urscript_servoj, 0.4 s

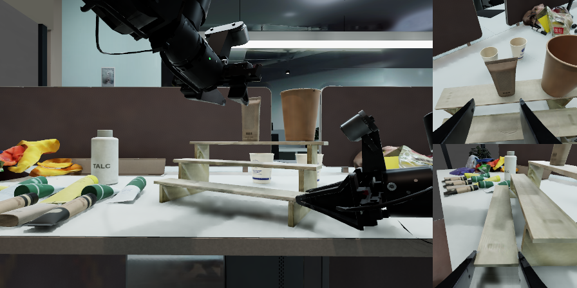R joints 8 120 18 89 -49 -10, 317 -134 39, 54 83 -17, 84 -55 -1, 49. L joints -41 103 72 11 -8 5, 436 -28 196, 79 -50 -36, -56 -82 -9, 49. Camera -38 -5 116, 100 2 0, 2 -100 0
servoj([0.1433, 2.0893, 0.3148, 1.5579, -0.8631, -0.1828]) # right
rq_move(113) # right
servoj([-0.7110, 1.7897, 1.2551, 0.1905, -0.1344, 0.0797]) # left
rq_move(112) # left

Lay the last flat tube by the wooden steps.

rq_move(134) # right
servoj([-0.7212, 1.8102, 1.2543, 0.2591, -0.1321, -0.0017]) # left
rq_move(109) # left
